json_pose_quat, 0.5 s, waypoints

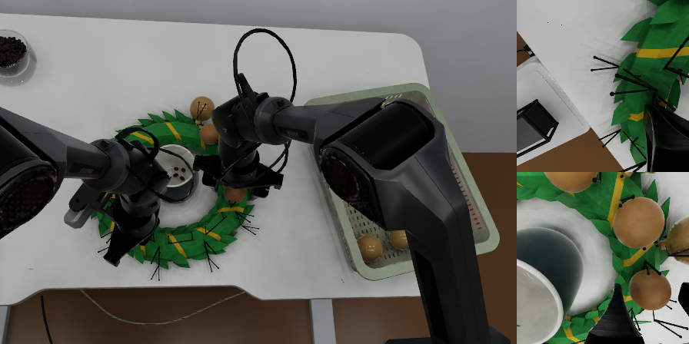R 324 -70 66, -1 0 -100, -24 -97 0, 58. L 250 88 44, 1 -1 -100, 87 -50 1, 0. Camera 5 0 850, 41 -13 -90, -5 -99 12
{"right": {"position": [0.324, -0.070, 0.066], "rotation": [0.001, 0.993, -0.119, -0.004], "gripper": 0.058}, "left": {"position": [0.250, 0.088, 0.044], "rotation": [0.005, 0.865, 0.502, 0.002], "gripper": 0.000}}

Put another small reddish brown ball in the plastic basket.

{"right": {"position": [0.325, -0.072, 0.046], "rotation": [-0.003, 0.993, -0.120, 0.000], "gripper": 0.046}, "left": {"position": [0.243, 0.093, 0.031], "rotation": [-0.003, 0.865, 0.502, -0.001]}}
